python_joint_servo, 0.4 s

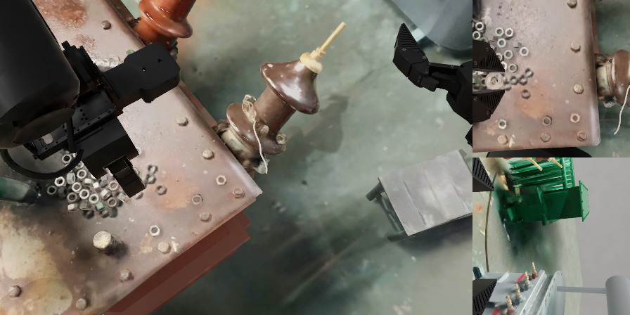R joints 2 -9 -3 -120 -7 37 7, 594 -245 140, 96 12 -26, 13 -99 2, 108. L joints 78 134 73 -104 74 77 -18, 428 212 67, 0 1 -100, -89 -46 -1, 24. Camera 215 80 670, 35 -4 -94, -11 -99 0
right.servo_j([0.031, -0.152, -0.057, -2.088, -0.129, 0.641, 0.122])
right.gripper.move(0.108)
left.servo_j([1.359, 2.346, 1.275, -1.814, 1.298, 1.340, -0.308])
left.gripper.move(0.024)

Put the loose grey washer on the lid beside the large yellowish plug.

left.servo_j([1.400, 2.222, 1.199, -2.018, 1.469, 1.275, -0.028])
left.gripper.move(0.013)
